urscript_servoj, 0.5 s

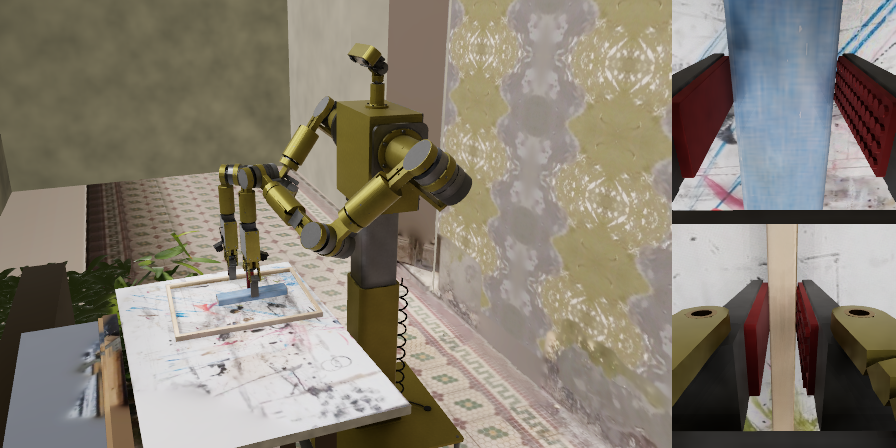R joints -52 100 -149 80 28 -108 -117, 448 -144 24, -1 -2 -100, 3 -100 2, 12. L joints -130 -111 154 -75 -29 109 105, 413 54 58, -1 1 -100, -3 100 1, 47. Torso joints 248. Base. Camera 672 1676 859, -29 -89 -34, -95 31 0
servoj([-0.9154, 1.7403, -2.6025, 1.4018, 0.4936, -1.8852, -2.0480]) # right
rq_move(218) # right
servoj([-2.2722, -1.9341, 2.6896, -1.3047, -0.5132, 1.9052, 1.8362]) # left
rq_move(111) # left
set_torso([0.248])
set_base([0.000, 0.000, 0.0000])

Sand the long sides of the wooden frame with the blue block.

servoj([-0.9154, 1.7399, -2.6023, 1.4045, 0.4936, -1.8852, -2.0481]) # right
rq_move(102) # right
servoj([-2.2526, -1.9276, 2.7040, -1.2956, -0.5014, 1.8725, 1.8378]) # left
rq_move(245) # left
set_base([0.000, 0.000, 0.0001])
